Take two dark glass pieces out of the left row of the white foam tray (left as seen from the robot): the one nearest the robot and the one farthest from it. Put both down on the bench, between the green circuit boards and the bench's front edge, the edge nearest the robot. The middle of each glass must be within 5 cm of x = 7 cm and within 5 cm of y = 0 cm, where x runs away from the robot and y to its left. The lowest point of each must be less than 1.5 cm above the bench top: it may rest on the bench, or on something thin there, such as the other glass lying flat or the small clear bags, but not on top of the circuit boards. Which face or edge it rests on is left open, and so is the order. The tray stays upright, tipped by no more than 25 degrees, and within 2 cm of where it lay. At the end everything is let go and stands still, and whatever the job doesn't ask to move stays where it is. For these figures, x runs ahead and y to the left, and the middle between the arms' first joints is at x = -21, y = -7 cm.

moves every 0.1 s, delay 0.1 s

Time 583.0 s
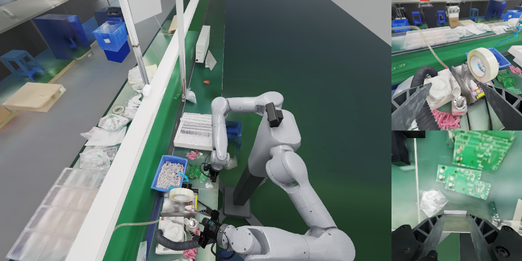C551 R527774373490600500511501599031e538682446 L498709293430560538547499588079e619681270

R501509500
R501504499
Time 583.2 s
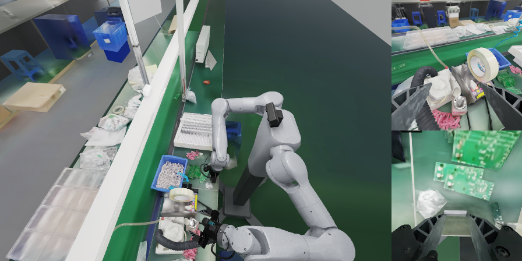C551 R527776373491600500511501599031e538683445 L498709293430560538547499588079e619681270

R501502499
hold
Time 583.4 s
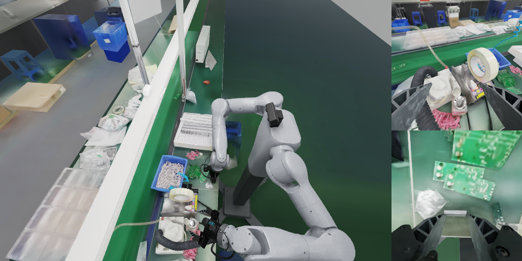C551 R527777373491600500511501599031e538683445 L498709293430560538547499588079e619681270

hold
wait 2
R500500500501500500514
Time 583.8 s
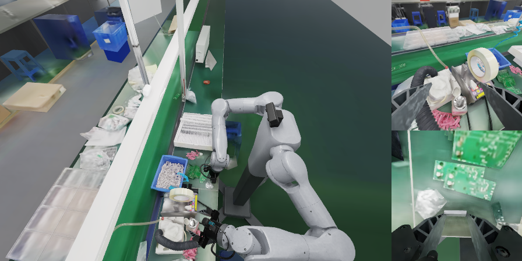C551 R527777373491600500511501599031e538683445 L498709293430560538547499588079e619681270

R500500500501500500511
R500500500500500500508
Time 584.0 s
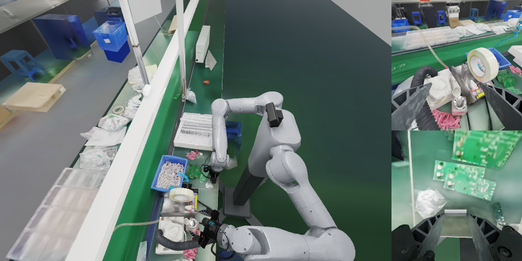C551 R527777372491600501511500599037e538683445 L498709293430560538547499588079e619681270

hold
hold
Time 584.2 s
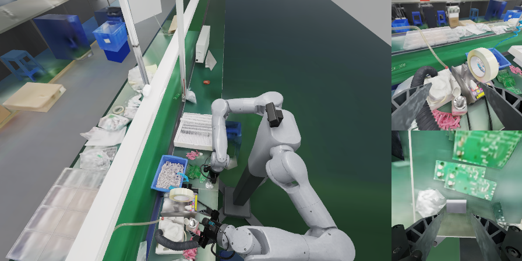C551 R527777372491600501511501599041e538683445 L498709293430560538547499588079e619681270

hold
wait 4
R500493500500500500512
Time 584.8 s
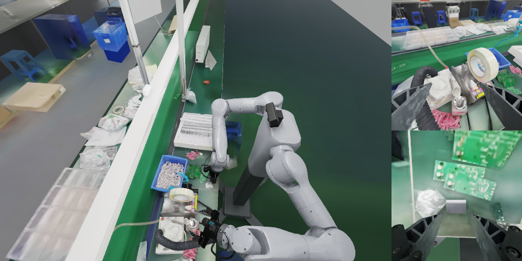C551 R527777372491600501511501599041e538683445 L498709293430560538547499588079e619681270

R501486500500500500512
R499472499500500501507
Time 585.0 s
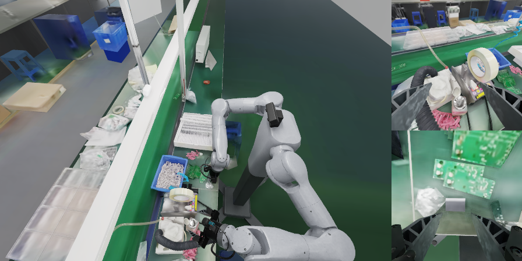C551 R528776373491600501511500599049e538683445 L498709293430560538547499588079e619681270

R498462500
R492453509498500502500
